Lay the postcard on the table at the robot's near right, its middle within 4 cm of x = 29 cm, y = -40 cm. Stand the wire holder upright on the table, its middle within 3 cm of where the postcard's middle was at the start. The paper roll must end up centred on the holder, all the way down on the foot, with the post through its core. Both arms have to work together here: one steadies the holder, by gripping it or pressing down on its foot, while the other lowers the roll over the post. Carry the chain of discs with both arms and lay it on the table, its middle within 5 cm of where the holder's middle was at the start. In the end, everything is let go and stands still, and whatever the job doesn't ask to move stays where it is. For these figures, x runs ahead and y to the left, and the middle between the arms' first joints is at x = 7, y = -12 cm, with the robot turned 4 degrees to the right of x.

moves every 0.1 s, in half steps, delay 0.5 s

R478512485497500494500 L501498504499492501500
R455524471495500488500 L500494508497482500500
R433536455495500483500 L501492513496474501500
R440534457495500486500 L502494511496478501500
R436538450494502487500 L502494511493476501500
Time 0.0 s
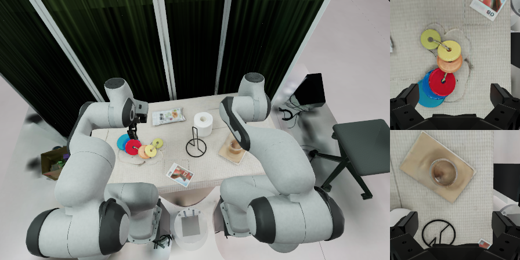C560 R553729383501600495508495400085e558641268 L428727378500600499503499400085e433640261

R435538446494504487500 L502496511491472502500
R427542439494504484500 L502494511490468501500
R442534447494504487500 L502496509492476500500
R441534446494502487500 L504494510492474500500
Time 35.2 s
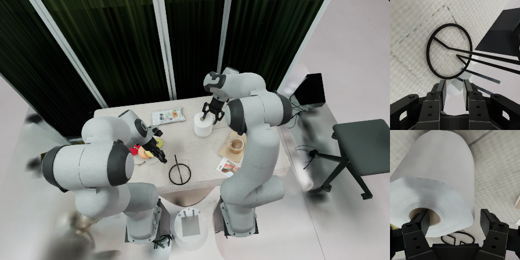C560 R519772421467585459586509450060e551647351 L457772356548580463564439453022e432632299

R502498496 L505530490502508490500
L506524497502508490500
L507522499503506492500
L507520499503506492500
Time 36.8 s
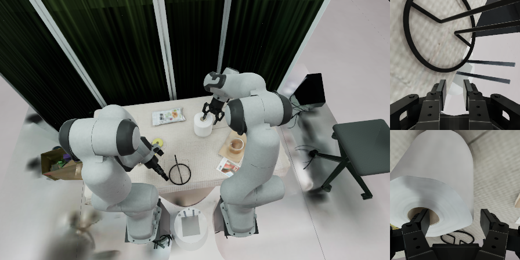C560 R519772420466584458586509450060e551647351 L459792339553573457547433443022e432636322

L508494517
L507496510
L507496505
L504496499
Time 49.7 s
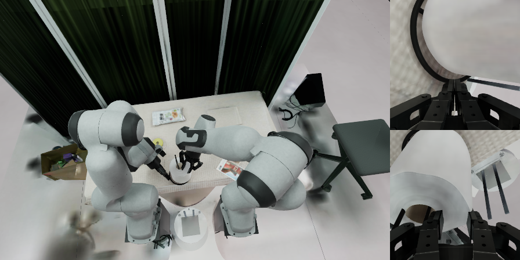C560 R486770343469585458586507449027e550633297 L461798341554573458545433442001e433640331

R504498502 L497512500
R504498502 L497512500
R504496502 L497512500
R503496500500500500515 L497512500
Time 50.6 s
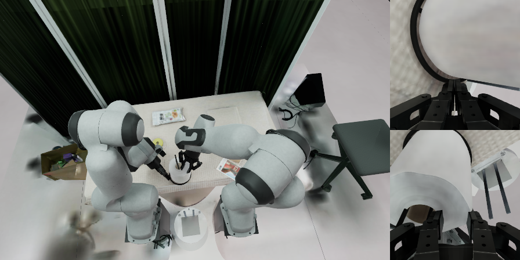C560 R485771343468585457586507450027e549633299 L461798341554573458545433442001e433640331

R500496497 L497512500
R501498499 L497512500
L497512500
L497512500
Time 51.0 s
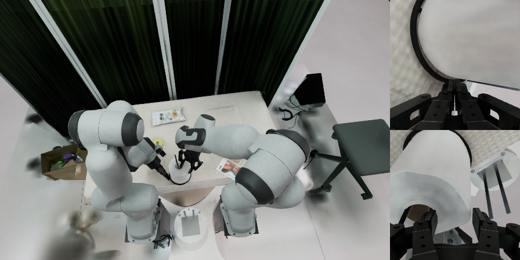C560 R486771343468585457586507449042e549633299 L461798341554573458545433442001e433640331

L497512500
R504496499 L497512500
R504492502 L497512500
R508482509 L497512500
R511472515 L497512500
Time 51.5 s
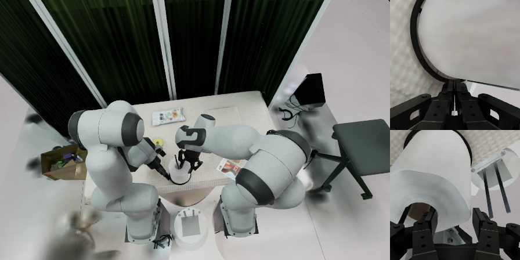C560 R486770343468584457586507449042e549633298 L461798341554573458545433442001e433640331

R521462535 L491506502
R530456554 L484500503
R537456574 L471486513
R538458584 L459472521
R533468575 L453464526
R516476577500504494500 L446446535
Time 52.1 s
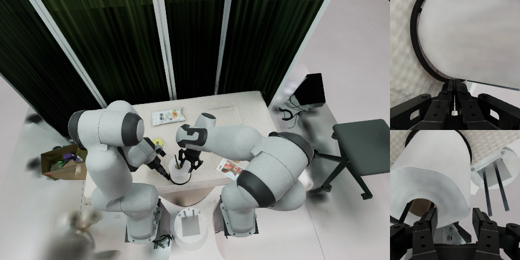C560 R486768344468584457586508450042e550633297 L461798341554573458545433442001e433640331

R499486576502502493500 L444428540494496500499
R489492577500502492500 L441420542494496500499
R469502579501504489500 L438414545494496500499
R453512582502506487500 L437412543493496501499
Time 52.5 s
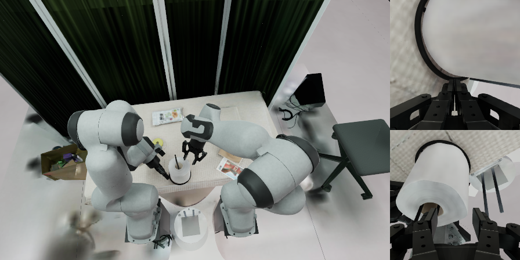C560 R491761354467585458586509450042e552633295 L459798343553573458545433441001e432640331

R442518588504508486500 L435412542493496501499
R451522568503508489500 L450430526493498501499
R440534559506508486500 L446436527491498502499
R432544556509510484500 L439440528490498504499
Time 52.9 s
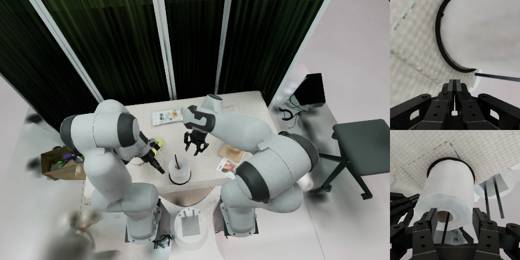C560 R493757364468586461586509450042e551633299 L452792350553573458545433441001e429639327

R422548557512512481500 L432440535490498504499
R409554555514512482500 L420448543490498504499
R402558550514514482500 L414458545487498504499
R401564549517514482500 L411470545486498502499
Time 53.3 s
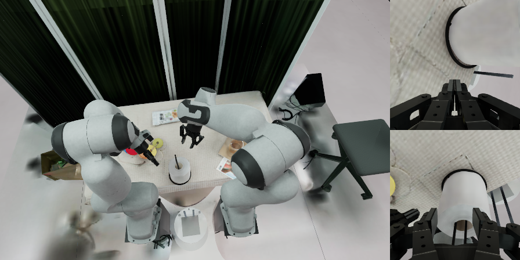C560 R487756374471589464585507448042e548633308 L445784358554573458545433441001e427637322

R423552537512512486500 L429482529484498503499
R420554537511512488500 L426492529484498503499
R417554540512512486500 L423494531484500503499
R408558545516514485500 L414494539483500505499
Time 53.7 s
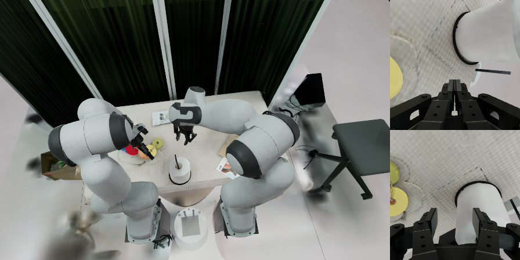C560 R478761381477593471584504445042e545634316 L437777365554573458545433441001e425637322

R420548534512512489500 L426492529484500503499
R416552532512512489500 L422492530484500503499
R414556539515514489500 L419492533483500502499
R407560546518516487500 L409490539483500502499
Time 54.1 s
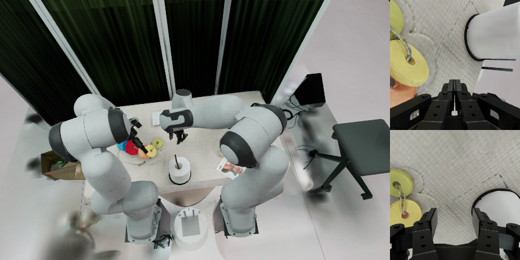C560 R469767385483596479582501442042e541637325 L429776373554573458546432443001e423639327

R419552535513512491500 L422488527484500503499
R415554534513512491500 L418490531484500503499
R413558538515514489500 L416490532484500503499
R409558542516514488500 L412488536484500503499
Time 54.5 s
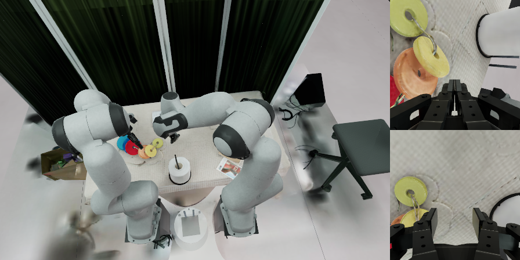C560 R460772389490598486580500440042e535641333 L421777381554572456547431445001e420643335

R417552534513512491500 L421486528486500505499
R439542522507508496500 L424486523486500505499
R462530515503506497500 L431486516486500502499
R479520513501506499500 L436484512486500502499
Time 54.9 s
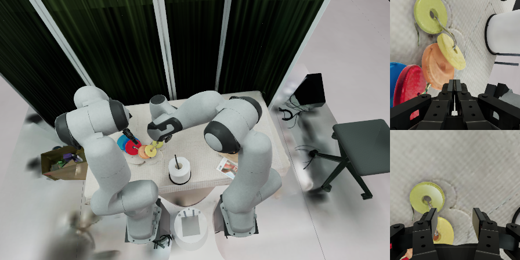C560 R451777394496600493577499436042e528646339 L412777388554571454547430447001e417648342

R485514511501506499500 L440484508487500504499
R487512506 L443482503487500504499
R486512502 L449482497487500504499
R486514499 L452480495488500505499
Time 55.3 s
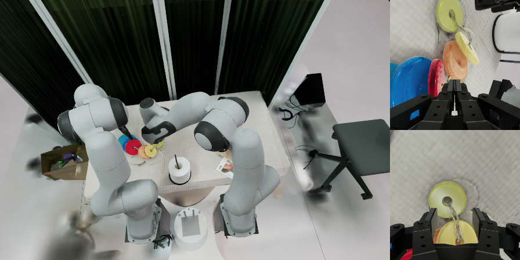C560 R442782397500600499575500434042e521651343 L404778395554570453547429448001e414653348

R489512499 L454480493488500505499
R493508501 L455478492488500505499
L455478492488500505499
L458478486488500505499
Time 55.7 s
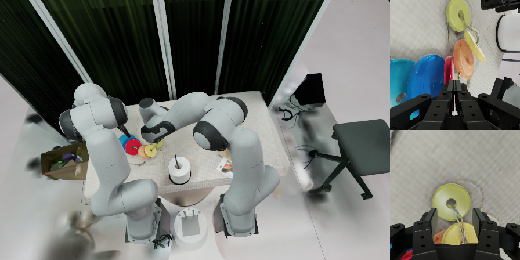C560 R441783399500600500574500432042e520652344 L400779399554569452547428449001e412657351

R503496503 L461478484488498505499
R503496500 L466476480488498505499
R503496497 L467476478488498505499
R503496497 L470476479488498505499
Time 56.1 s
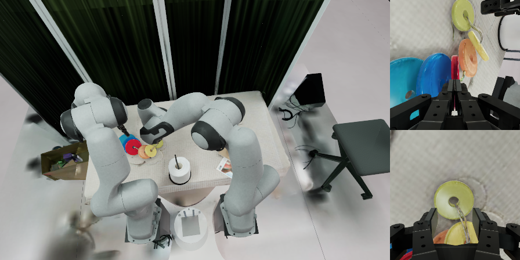C560 R439785398500600500573499432042e519654345 L398779401553569451547428449001e411659353

R503496497 L471476477490498504499
R503496497 L474478483491498502499
R503496497 L484484488494498503499
R503496497 L492490494
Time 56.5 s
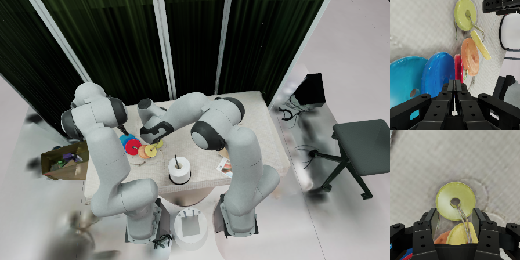C560 R439785399500600500573500431042e519654345 L396779402553569451547428449001e410661354

R503496497 L501496499
R503496497 L507498499
R503496497 L507498499
R503498497 L507498499
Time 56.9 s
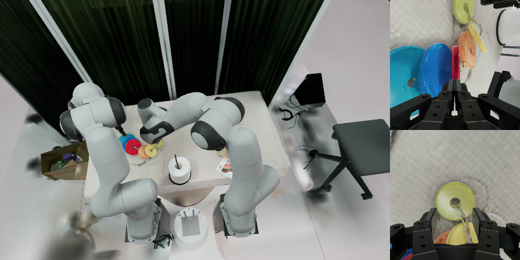C560 R439785399500600500573500431042e519654345 L393777400553567448548426452001e409661354

R502500496 L506500500
R502500496 L504500499
R502502496
R502502496
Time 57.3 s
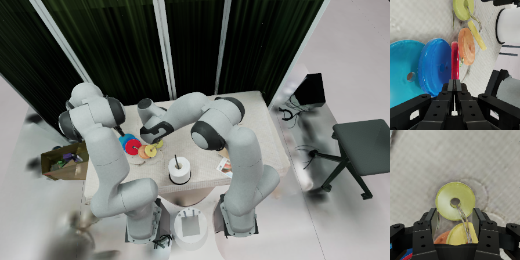C560 R439785399500600500573500431042e519654345 L392777400553567448548426453001e409661354

hold
hold
hold
hold
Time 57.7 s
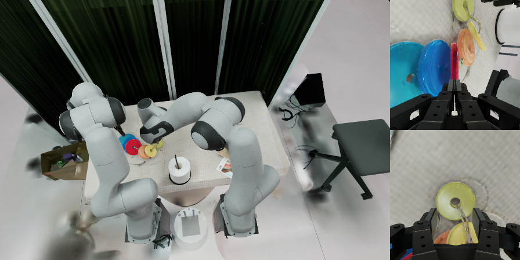C560 R439785399500600500573500431042e519654345 L392777400553567448548426453001e409661354

hold
R499518501500500500540 L508510490500500500539
R499536501500500500540 L516520485500500500539
R497554503501500501540 L522530480501500501535
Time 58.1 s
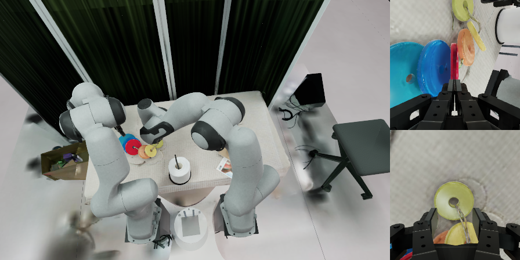C560 R439785399501600500573499432042e519654345 L393777400552567448548426453001e409661354

R494568505501500501531 L527538479503500500526
R491560508501500501521 L522528486503500500517
R490560509501502501512 L522526486503500500508
R487554512 L519522488
R485550513 L519522491
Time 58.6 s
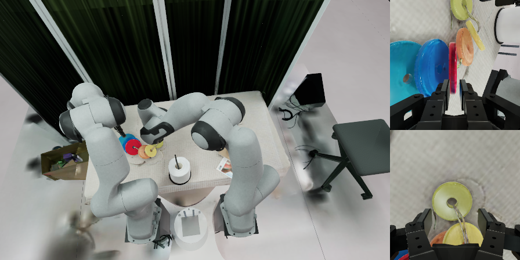C560 R440786398501600499573499432059e519654345 L393777398553567447548425454018e409660353

R484540515 L514516495
R484536515 L513516496
R482534516 L513514499506498500500
R482534516 L513514499506498500500
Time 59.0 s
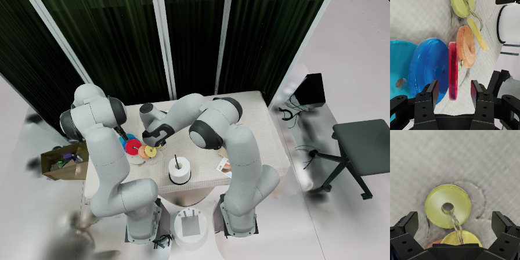C560 R441793397501600499574498433085e517657347 L396782395552566446548425454040e410660353

R482536516 L513516499506498497500
R482538516 L516516499
R481538517 L514516501506498497500
R481532517 L511512503506498497500
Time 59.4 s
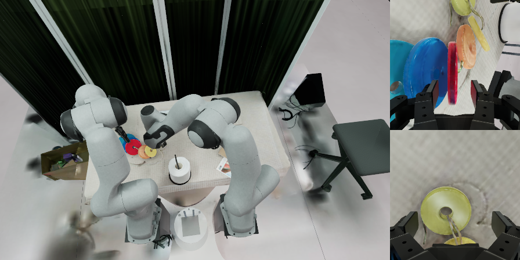C560 R441797397501600499574498433085e516659348 L398784393552566446548425454040e411659353

R481526517 L510508508506498497500
R479520519 L508506509506498497500
R481518517504504502500 L507504510507498499500
R481516517504504502500 L507504510507498499500
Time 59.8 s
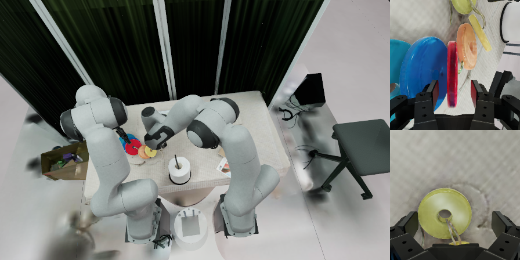C560 R442799397501600499574498433085e515660349 L399785391551566446548425455040e411659353

R481518517 L507504510506498497500
R484516515 L505502506
R488514511 L503502503
R494508505
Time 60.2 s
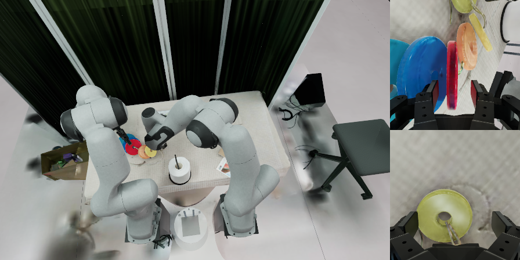C560 R441801397501600499574498433085e514661350 L400786391551566446549425455040e411659353

R498502504
hold
R501494499
R503494497
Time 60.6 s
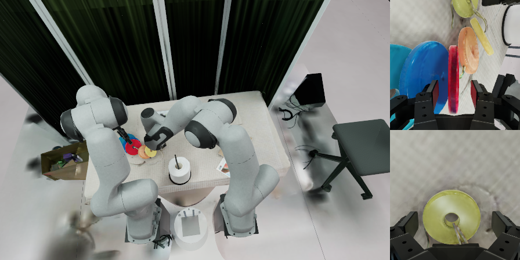C560 R440802398501600500574499432085e513662350 L401787392552567448549426453040e411659353

R503496497
R503496497
R503496497
R503496497
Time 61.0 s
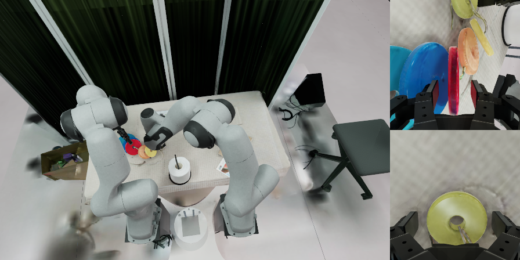C560 R439803399500600500573500432085e512664351 L401787392552567448548426453040e411659353

R503496497
R503496497
R503496497500500500460 L499500501500500500460
R503496497500500500460 L499500501500500500460
R504496496500500500460 L500500500500500500464
R504498496500500500460 L500500500500500500473
R504500496499500499460 L500500500500500500483
R504500496499500499460 L501498499499500499487
R504500496499500499460 L501498499499500499487
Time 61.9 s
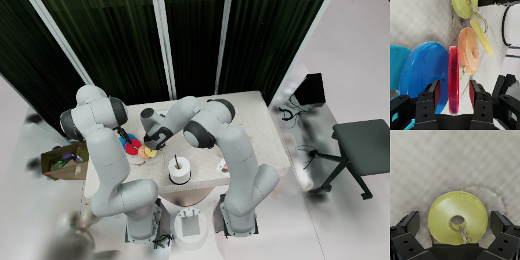C560 R439803399500600500573500432077e512664351 L401787392552568448548426453031e411659353

R504500496 L501498499499500499487
R504500496
R503500497
R503500497
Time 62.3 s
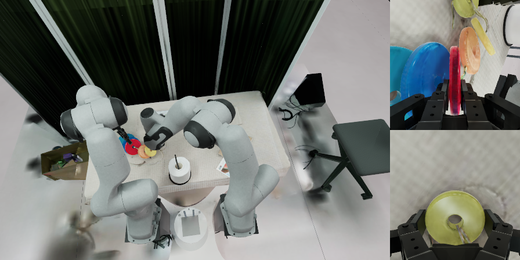C560 R439803399500600501573500432065e512663351 L400787392552568449549427452013e411659353

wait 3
R501496499 L500492500
R501490499 L500488500
R501474499 L499470501
R499458499 L499454501
R508444500 L508438503
R518434502 L518428502
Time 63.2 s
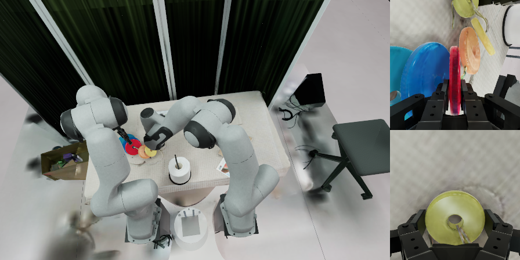C560 R439803399501600500573500432065e513663350 L401787392553568448548426453013e411659353

R545438502498496504490 L547432501500496503490
R569448502498494504490 L571440498500494506490
R564466499497494505490 L565458495500494506490
R575478500497492505490 L577470493498492504490
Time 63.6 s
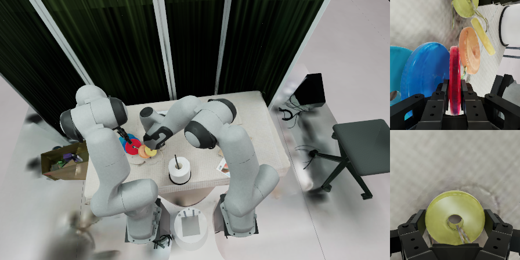C560 R440800399502600500573499432065e514661349 L401785392553567448547425453013e412658352

R579484499497492505490 L583476490500490506490
R578490500497490505490 L581480492500490506490
R583492503498490507490 L587482492501490507490
R586492506500490508490 L591480493501490507490
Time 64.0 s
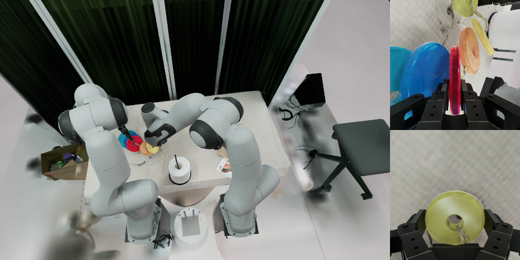C560 R445791400503600501573499432065e519655346 L407776393554566449547425453013e414654348

R580492506500490508490 L585482493502490509490
R585492504501490507490 L590482492502490509490
R586492506501488507490 L592484492502488509490
R579494504501488507490 L584486492501488507490
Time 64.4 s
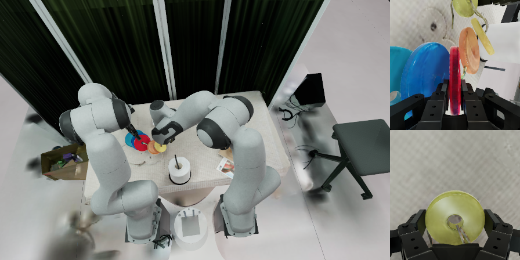C560 R457788400504600500575497434065e525650344 L419774392556565449547424455013e418650345

R582496504501488507490 L587488492501488507490
R583498506501488507490 L588490493501488507490
R579500507501490507490 L584492495502488509490
R580502508501488507490 L588494496504488507490
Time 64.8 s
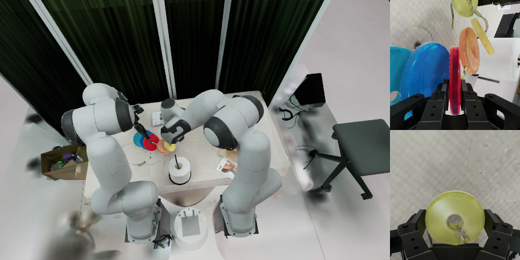C560 R470787401503600500577497436065e531646342 L432772392557565450548424456013e422647342

R584504510501488507490 L589496498504488507490
R579504510501490507490 L584498497504490507490
R580506511503490506490 L585500499504490507490
R581508513503490506490 L588502499504490507490
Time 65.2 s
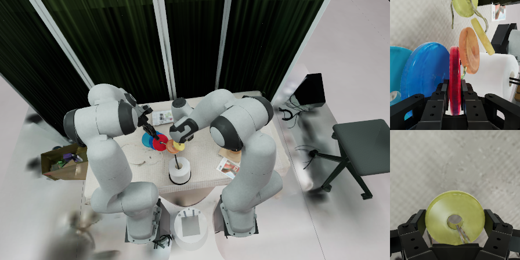C560 R484787402503600499579497438065e536643339 L446772392559565452550424458013e425645340

R576510513503490506490 L582504499504490507490
R579512513503490506490 L585506499504488507490
R581514513504488507490 L586508500504488507490
R573512512504490507490 L579508501504490507490
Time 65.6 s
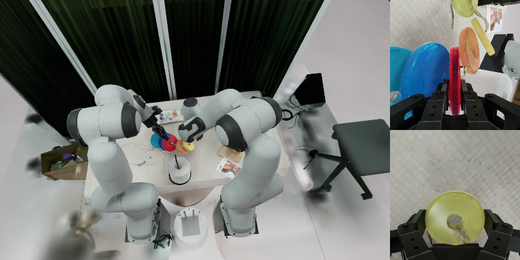C560 R497787403503600499581497441065e541641337 L459772391560565453551424461013e429644338

R570518512503490506490 L576514501504490507490
R563522513503490506490 L569518502505490506490
R545520514503492506490 L549516504504492504490
R528530513503494506490 L532526506504494504490
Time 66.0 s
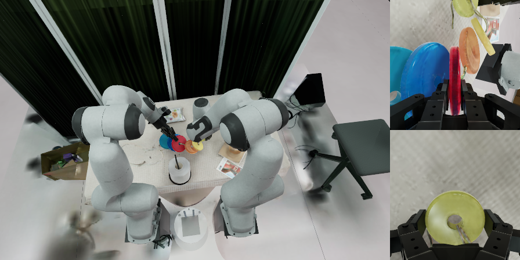C560 R510789403503600499583497444065e544640337 L473774391562565455553424462013e432644338

R515538514503494506490 L518536508503494506490
R505536514503494506490 L508532509503494506490
R501540516504494504490 L504538510504494504490
R499540517504496504490 L501538513504496504490
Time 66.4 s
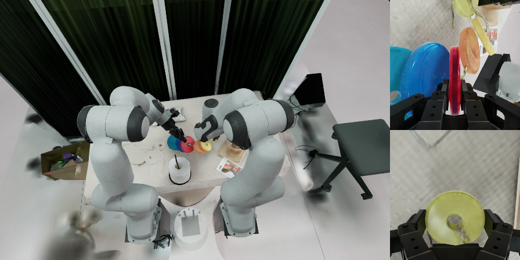C560 R521791404503600499584497446065e547640337 L485776390562566458555425464013e436644338

R498540518504496504490 L501538513504496504490
R498532518503496503490 L499532514504496504490
R497530521504496502490 L499530517505496503490
R497528524504496502490 L499530517505496503490
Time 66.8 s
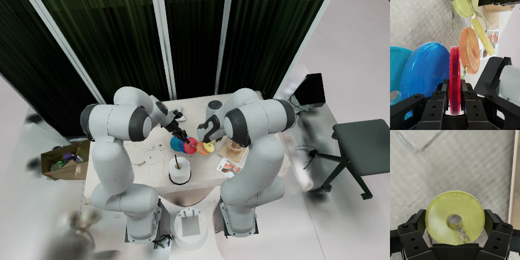C560 R524794403502600499585498447065e548641339 L488778389562566458555425464013e437645339

R496530525504496502490 L499530520505496503490
R496532525504496502490 L496532520505496503490
R496530525504496502490 L496532520505498503490
R496526525504496502490 L497526521505498503490
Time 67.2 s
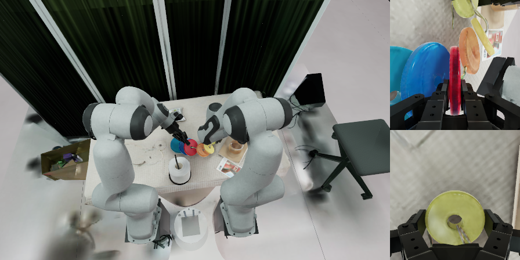C560 R525798402501600498585498447065e548642342 L488782388562566458556425465013e437646342

R496520525504498502490 L497522521505498503490
R497514527505496503490 L496516522505498503490
R497512527507496502490 L496514522507498502490
R497512527507496502490 L496514522507498502490
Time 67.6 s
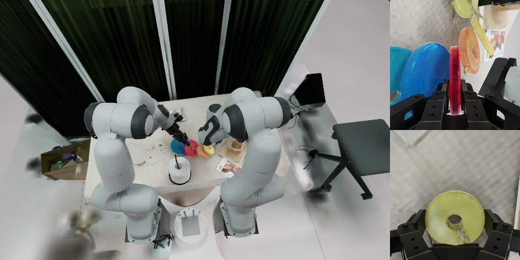C560 R525800402501600498585498447065e547644344 L488784388562566458556425465013e438647343

R496512525504496502490 L497514521505498503490
R496512520 L496512517
R496508514 L497510511
R500506508 L498506507
